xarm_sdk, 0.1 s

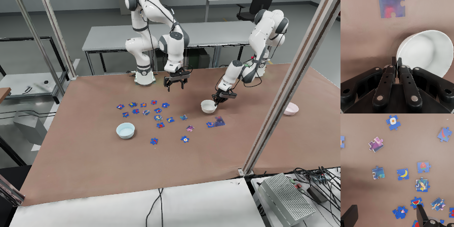R 494 -328 257, 0 0 -100, 20 -98 0, 88. L 438 -4 51, -1 -24 -97, 2 -97 24, 4. Camera 1492 -486 987, -73 9 -68, 12 99 0
right.set_servo_cartesian([493.5, -327.6, 257.0, 179.9, 0.0, 11.6])
right.set_gripper_position(850)
left.set_servo_cartesian([438.0, -3.7, 50.7, 166.2, 0.8, 0.8])
left.set_gripper_position(39)

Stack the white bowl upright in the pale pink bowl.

left.set_servo_cartesian([444.1, 30.2, 85.2, 165.5, 0.4, 0.7])
left.set_gripper_position(0)
